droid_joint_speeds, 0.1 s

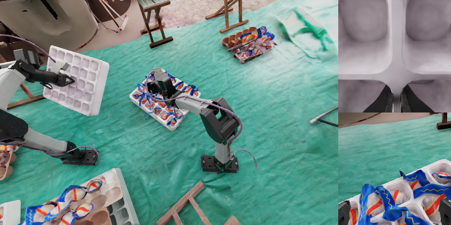R joints 43 117 78 17 4 13, 439 -4 176, 72 58 -38, 56 -81 -18, 88. L joints 18 98 88 -56 20 33, 401 467 204, 46 -21 -86, -34 -94 4, 6. Camera -20 -137 788, 38 4 -92, 5 -100 -2

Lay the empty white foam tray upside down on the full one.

[0.15, 0.26, 0.08, 0.77, -0.42, -0.13, 0.00, -0.11, -0.34, -0.41, 0.87, 0.32, -0.50, 1.00]
